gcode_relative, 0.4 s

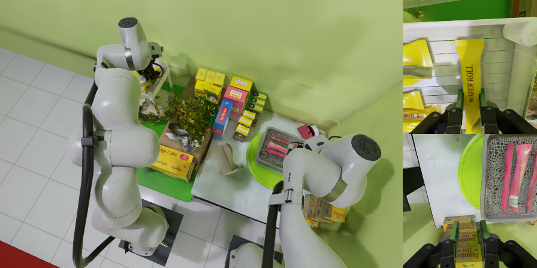R 372 -280 325, 0 0 -100, 100 -5 0, 35. L 613 478 233, 0 -1 -100, -10 -100 1, 25. Camera 107 26 1134, 33 12 -93, 34 -94 0

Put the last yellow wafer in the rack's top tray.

T1 G91 G1 X0.2 Y-0.3 Z0.3 A0.0 B0.0 C0.0 S35.2
T2 G91 G1 X0.5 Y-0.1 Z0.1 A0.0 B0.0 C0.0 S24.9
